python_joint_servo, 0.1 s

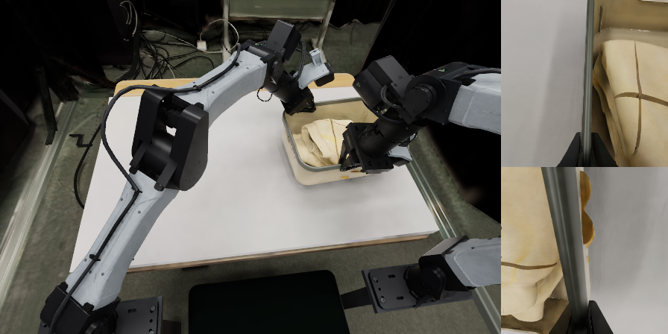R joints 22 80 57 -57 -6 110, 242 -195 100, 12 17 -98, -99 -3 -13, 9. L joints -40 153 143 -43 34 30, 431 -168 89, 4 -76 -65, -99 -12 8, 7. Camera -31 75 563, 52 -11 -84, -12 -99 6
right.servo_j([0.381, 1.402, 1.004, -0.995, -0.108, 1.920])
right.gripper.move(0.009)
left.servo_j([-0.691, 2.664, 2.500, -0.746, 0.592, 0.520])
left.gripper.move(0.007)

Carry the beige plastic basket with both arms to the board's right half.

right.servo_j([0.385, 1.468, 0.996, -1.005, -0.061, 1.860])
right.gripper.move(0.004)
left.servo_j([-0.706, 2.671, 2.485, -0.743, 0.573, 0.541])
left.gripper.move(0.000)
